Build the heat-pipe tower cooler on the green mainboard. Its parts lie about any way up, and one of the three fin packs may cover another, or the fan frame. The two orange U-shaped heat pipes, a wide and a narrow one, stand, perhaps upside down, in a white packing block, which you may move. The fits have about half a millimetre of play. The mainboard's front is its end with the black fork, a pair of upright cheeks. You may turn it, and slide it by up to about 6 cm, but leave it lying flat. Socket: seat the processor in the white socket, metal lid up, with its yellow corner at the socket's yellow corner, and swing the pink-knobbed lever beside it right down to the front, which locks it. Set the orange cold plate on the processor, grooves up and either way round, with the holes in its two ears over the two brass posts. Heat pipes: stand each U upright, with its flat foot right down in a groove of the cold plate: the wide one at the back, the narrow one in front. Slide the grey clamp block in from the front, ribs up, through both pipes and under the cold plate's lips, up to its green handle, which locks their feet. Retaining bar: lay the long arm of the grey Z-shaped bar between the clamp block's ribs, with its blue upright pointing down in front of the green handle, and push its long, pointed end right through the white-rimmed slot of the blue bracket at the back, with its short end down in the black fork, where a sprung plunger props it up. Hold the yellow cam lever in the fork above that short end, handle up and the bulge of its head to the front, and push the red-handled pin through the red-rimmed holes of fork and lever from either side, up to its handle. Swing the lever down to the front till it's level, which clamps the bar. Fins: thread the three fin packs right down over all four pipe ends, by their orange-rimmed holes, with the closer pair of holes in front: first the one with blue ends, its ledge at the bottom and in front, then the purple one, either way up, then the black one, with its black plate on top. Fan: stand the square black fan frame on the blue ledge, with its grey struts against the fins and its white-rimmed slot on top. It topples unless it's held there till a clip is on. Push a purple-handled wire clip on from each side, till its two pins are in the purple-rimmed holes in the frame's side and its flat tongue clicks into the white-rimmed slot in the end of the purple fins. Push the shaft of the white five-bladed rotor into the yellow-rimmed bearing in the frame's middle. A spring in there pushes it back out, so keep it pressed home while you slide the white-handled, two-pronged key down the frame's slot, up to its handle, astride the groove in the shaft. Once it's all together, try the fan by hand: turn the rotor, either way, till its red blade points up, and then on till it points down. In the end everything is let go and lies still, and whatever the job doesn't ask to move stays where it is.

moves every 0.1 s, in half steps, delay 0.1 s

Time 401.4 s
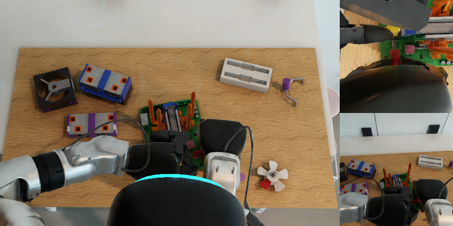C568 R514705316474597499485497599013e542676259 L502693313545565562582499442012e435652285

R477496490500494503492
R474498493
R475500494498494504492e494500505 Le500500500
R472504494498496501492
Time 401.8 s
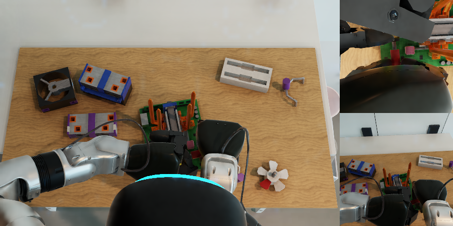C568 R514705316475597500487496599013e541676259 L502693313544565562582499442012e435652285

R473504496
R475504494
R478502495497492502492
R479500493498494504492
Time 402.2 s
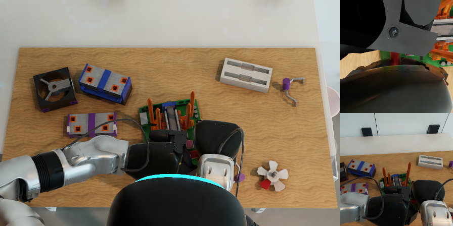C568 R513706316476597501488496599013e540676260 L502693313544565562582499443012e435652285

R479500493498492504492
R479500493498492504492
R479500493498492504492
R479500493498492504492
R479500493498492504492e498500504 Le500502500
R477500493498492504492
R474500493497492505492
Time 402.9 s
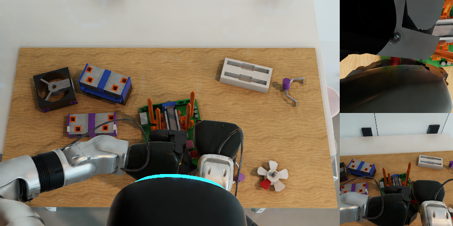C568 R513706316477597502488495599013e540676260 L502693313544565562582499442012e435652285

R477500493497494505492
R477500493497492505492
R477500493497492505492
R475498494497492505492
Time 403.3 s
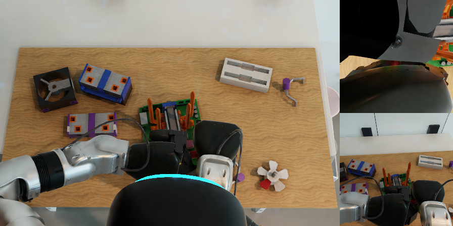C568 R513706316477597502488496599013e541676260 L502693313544565562582500442012e435652285

R478498495498492504492
R478500495498492504492
R477500493498492504492
R477500493497492505492
R482498494497490505492
R487498493497488505492
R489494493497486505492
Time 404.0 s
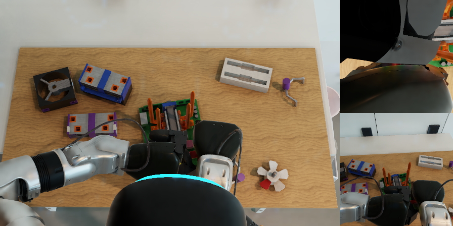C568 R513706316477597501487496599013e541676260 L502693313544565562582500442012e435652285

R495494494497488505492
R494496492497490505492
R493498495498494504492
R493500495
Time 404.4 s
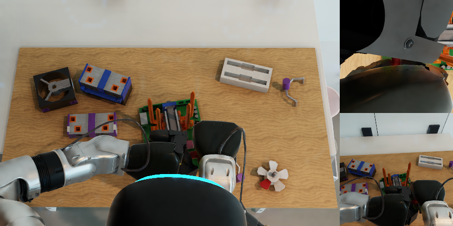C568 R513705315476597499482496598013e543675260 L502693313544565562582499442012e435652285

R493500495
R493500495
R493500495
R493500495
R495500497
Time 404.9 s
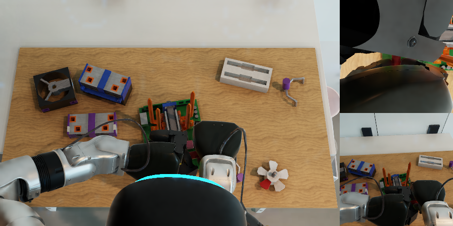C568 R512705315475597499482496598013e543676260 L502693313544565562582499442012e435652285

R496502498
R496502498
hold
L500498500
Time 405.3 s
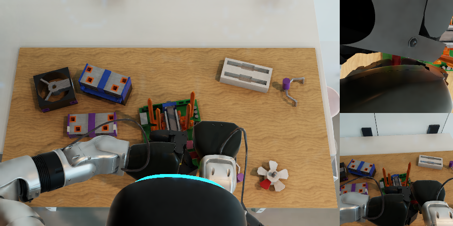C568 R512705315475597499481496598013e543676260 L502693313544565562582499442012e435652285

L498498501
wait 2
Le501490507
Le501490507
hold
R500500500
R497500500
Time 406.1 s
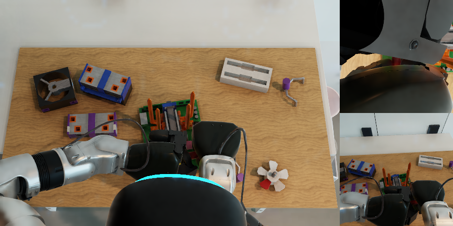C568 R512705315474597499481496598013e543676260 L502693313544565562582499442012e435651286

R497500500
R494500499
R501500502
R505500503
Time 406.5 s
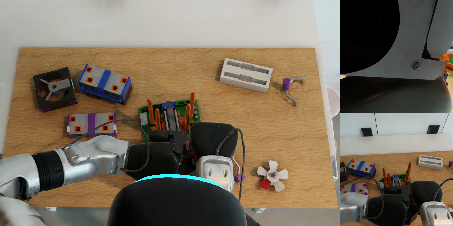C568 R510705314473596498480497598013e542676260 L502693313544565562582499442012e435651286

R507500502
R507500502
R507500502
R508500504
R507500502
R507500502
R505500503
R504500502
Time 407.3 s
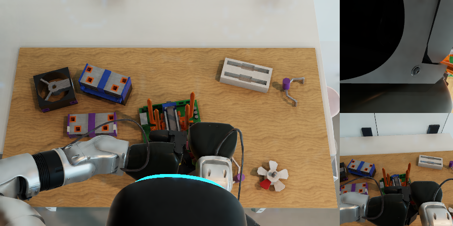C568 R510705314474597498480496598013e542676260 L502693313544565562582499442012e435651286

R504500502
R504500502
R504500502
hold
R501500502
R500500500
R497500500
hold
R494500499
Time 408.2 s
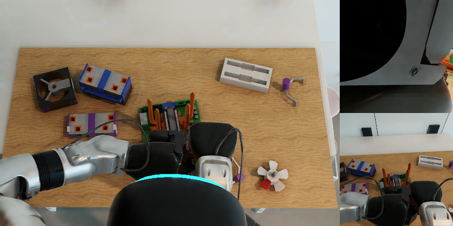C568 R510705315475597498480497598013e542676260 L502693313544565562582499442012e435651286

R493500498
R493500498
R494500499
R494500499
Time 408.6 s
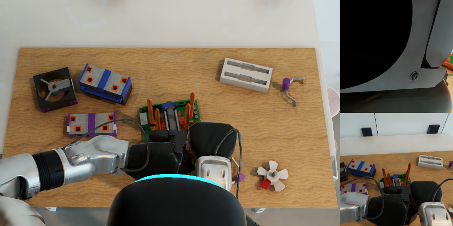C568 R510705315475597499481496598013e542676260 L502693313544565562582499442012e435651286

R493500498
R494498499
R494498499
R496498498
R496500498
R496498498
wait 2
R499500498498498501514 L500500500500500500526
R500500500498496501514 L501500502500500500526
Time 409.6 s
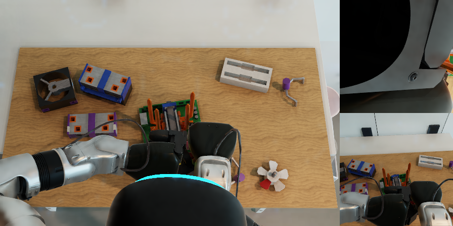C568 R510705315475597498481497598013e541676260 L502693313544565562582499442013e435651286

R499500498498496501510 L501500502500500500516
R499502498498496501507 L498500501500500500513
R502494499498498501506 L495496497500500500509
R504486499498498501505 L491492492500500500507
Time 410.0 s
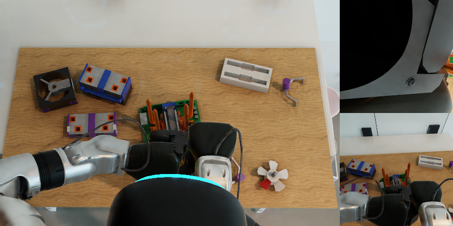C568 R510705314474597498480497598016e542676261 L502693313545565561581499441025e435650286

R507474499498500501505 L486482483500500500506
R511464504502500499505 L485478478500498500505e481472495
R515460506503502498505 L484476474500498500505e479468493
R518458506504504499505 L485476471497500500505
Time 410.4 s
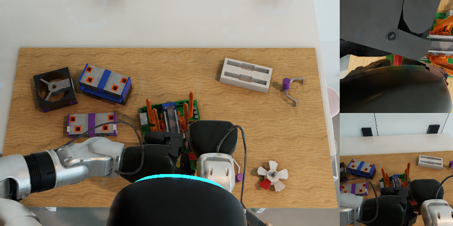C568 R510701314474596495477499597016e543675262 L500689311545564562581500442026e432648285

R515472506 L490488478497500500505
R512486506 L496494488
R512496506 L499502496
R513496507503506498500 L498504497
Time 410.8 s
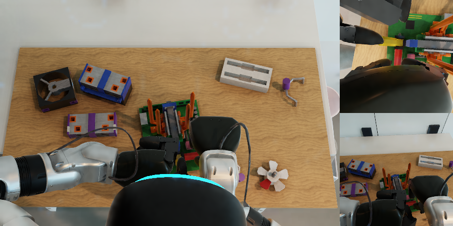C568 R510697314473596495477498597016e545674263 L499686308546564562581498441027e430645284

R513496507 L496504498
R508498507 L496504498
R505500503 L497504500
R504500502
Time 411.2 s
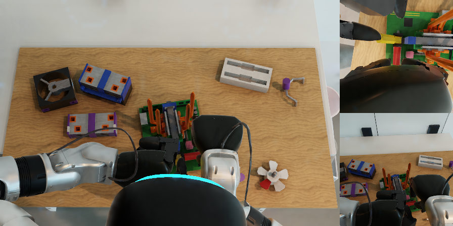C568 R512696314473596497479497598016e545674263 L499687307546564562581499442027e430645284

hold
hold
hold
R503488500
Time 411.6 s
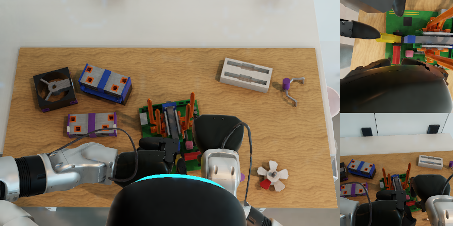C568 R512696314474596497479497598016e545674264 L499687307545564562581499442027e430645284

R503476500
R528450516507492499500
R552434530513486497500
R561438538516480498515
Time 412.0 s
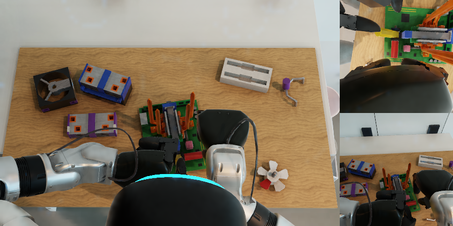C568 R518690318477597501477494597016e550672265 L498687308545564562581499442027e430645284

R550448537516478500515
R544458536514480502513
R547450547518476501509
R553440557523472497507
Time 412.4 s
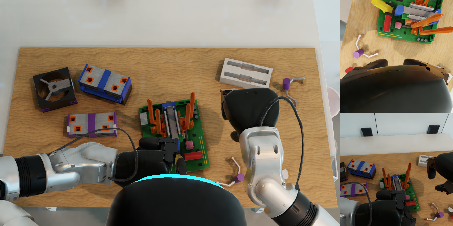C568 R527683323479597507466486593024e559666267 L498687308545564562581499442027e430645284

R548434564527470496506
R538432567527470496506
R525432567527470496506
R518432567527470496505
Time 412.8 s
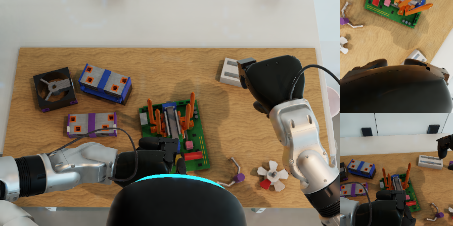C568 R535670336482596521447472580026e566657270 L498687308545564562581499442027e430645284

R504434566526470497505
R494436566526472497505
R478436566527472496505
R464438564526472494505
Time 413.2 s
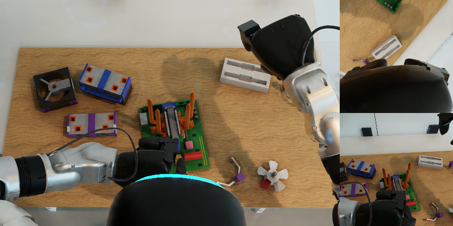C568 R534658349481592535432462563026e566650278 L498687308545564562581499442027e430645284

R469454548519478498505
R482472532512486498505
R495486517506494501505
R499486508504498502505
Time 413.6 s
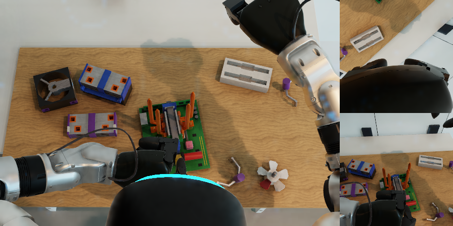C568 R529653355479589540425459552026e563646284 L498687308545564562581499442027e430645284

R500488503502500503505
R500486503501500504505
R500486503501500504505
R500486503501500504505
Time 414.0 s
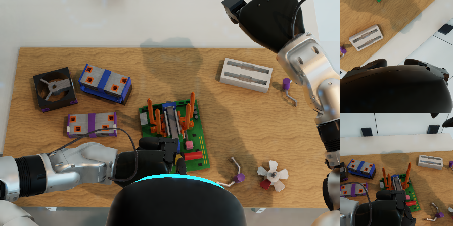C568 R529653355480589540424460552026e563646284 L498687308545564562581499442027e430645284

R500488500501500504505
R500490500501500504505
R500494500501500502505
hold
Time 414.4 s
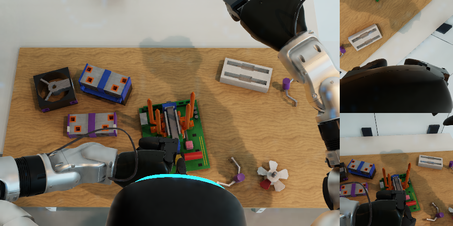C568 R529652356479589541425458552027e563645285 L498687308545564562581499442027e430644283

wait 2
L497488493
L493478488
L498474491486494501500
L506478501471486502500
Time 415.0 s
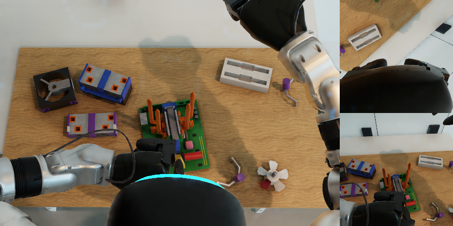C568 R529652355478589541425458551027e563645285 L497685306544566561582499442027e429643283

L511486507463480504477
L510496510460478504477
L513502513460480504486
L514504517460478504500
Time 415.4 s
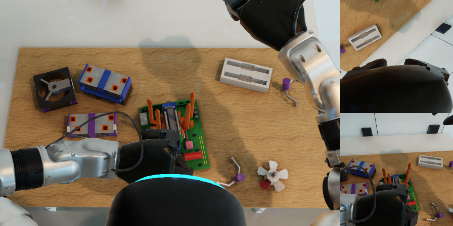C568 R529652355478589541425458551027e563645285 L499684308536580549588489454007e431641286

L512506518461478506500
L512506518460478504500
L512514518467480503500
L509518518473482501500
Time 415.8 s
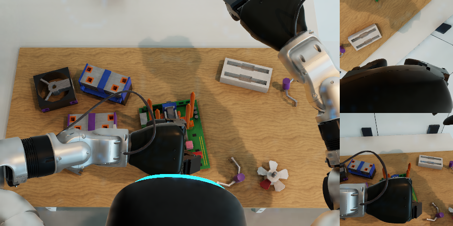C568 R529652356478589541425458551027e563645285 L501685310528589535593484466005e434642289

L507518515478486502500
L503512513484490502500
L502510509493494501500
L502510506
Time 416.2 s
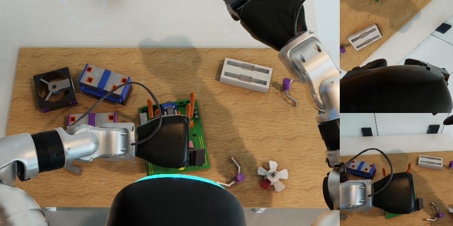C568 R529652356479589541425458551027e563645285 L502689312524594525595482476005e436644291

L504510505
L502510506
L502510506
L501506504
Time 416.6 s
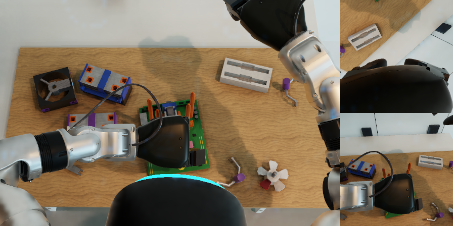C568 R529652356479589541425458551027e563645285 L503691312524594524595481477005e437645291

L501502504
L501498504
L501496504
L502496503
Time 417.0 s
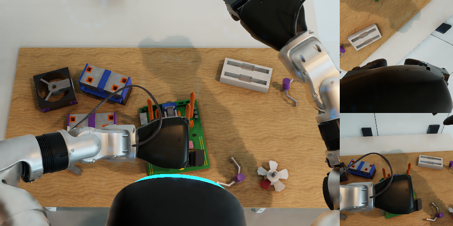C568 R529652356479589541425458551027e563645285 L502692312524594525595481477005e437645291

L502496503
L502496503
L502496503
L502496503
L502498503
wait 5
L501504494
L501510489
L503512485
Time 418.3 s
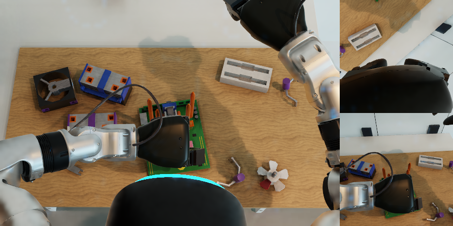C568 R529652356479589541425458551027e563645285 L503692312525593526595481477005e437646291

L502512480
L501514479
L503514478
L501516479
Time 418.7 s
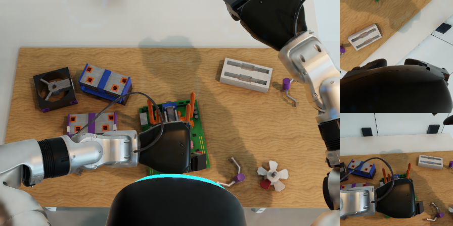C568 R529652356479589541425458551027e563645285 L503693310525593526595480477005e437647290

L503516478
L501518479
L501518479
L499520480
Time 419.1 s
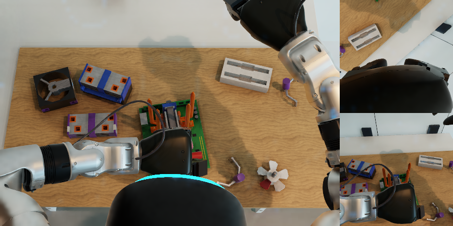C568 R529652356479589541425458551027e563645285 L504695307525593526595481477005e437649289

L501520482
L501520482
L500520484
L499518486
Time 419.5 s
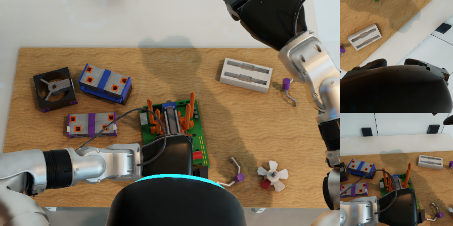C568 R529652356479589541425458551027e563645285 L504697306525593526595481477005e438650288

L498518488
L498518488
L498518488
L497514490
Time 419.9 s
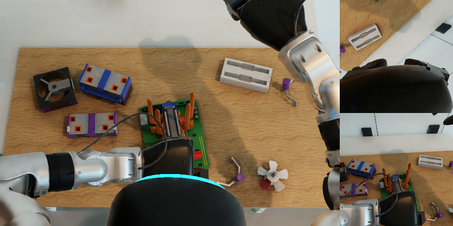C568 R529652356479589541425458551027e563645285 L505700305525593526595481477005e438652288

L497510490
L498506491
L498506491
L498506491
L498506491
L498506491
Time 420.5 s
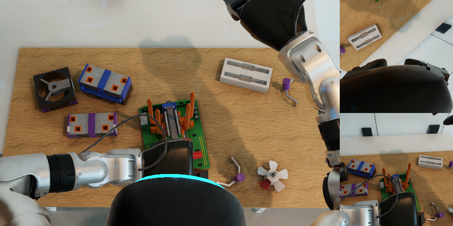C568 R529652356479589541425458551027e563645285 L504700305525593526595481477005e438652288

L498504494
L499502496
hold
hold
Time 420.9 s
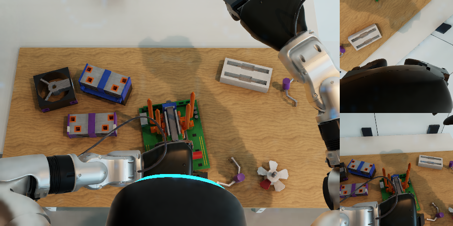C568 R529652356479589541425458551027e563645285 L504701304525593525595481477005e438652288

L500486500
L500474500
L501464502
L501460504
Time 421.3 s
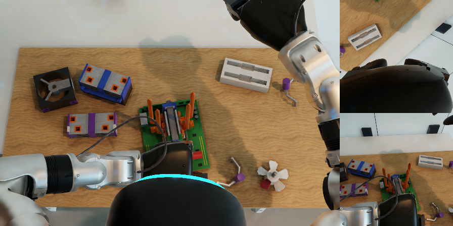C568 R529652356479589541425458551027e563645285 L504699303525594525595481476005e437651288

L501472504
L501484502
L501494504
L499494506
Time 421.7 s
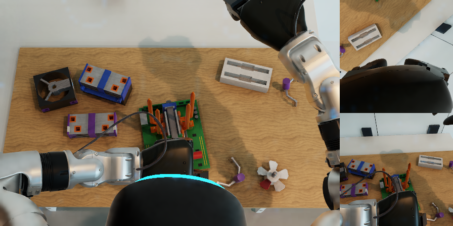C568 R529652356479589541425458551027e563645285 L504695303525594525595481476005e436649288

L499496506
L499496506
L499496506
L501498504
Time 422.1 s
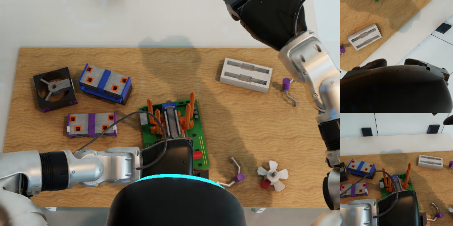C568 R529652356479589541425458551027e563645285 L504695303525594525595481476005e436649288

hold
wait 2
L498488501
L497474502
L487438516
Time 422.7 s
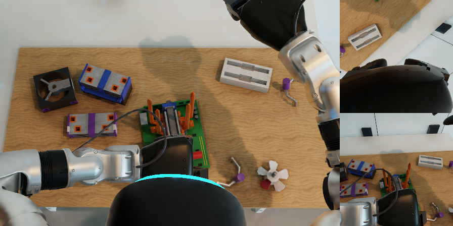C568 R529652356479589541425458551027e563645285 L504693304524593526595482477005e435646288

L477410529
L467418539497498500540
L464442542494496499540
L462460546494492499540
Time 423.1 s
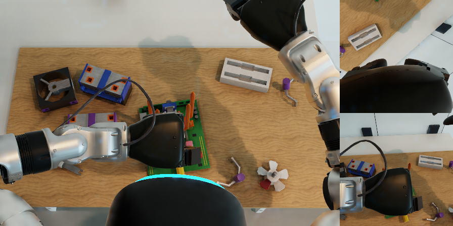C568 R529652356479589541425458551027e563645285 L499680310523593527596483477016e432638289

L457476558494488499540
L453488563496484501540
L448494567496482501540
L447494568497474502535
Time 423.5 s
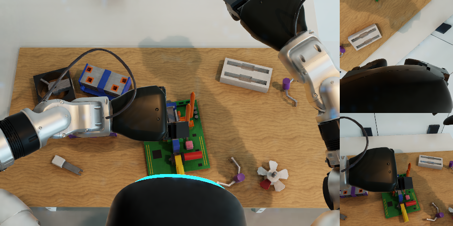C568 R529652356479589541425458551027e563645285 L491677321520595526598483485059e431633288

L445496569495466504525
L455496556498470504517
L458496554497466505511
L458496554497462505508
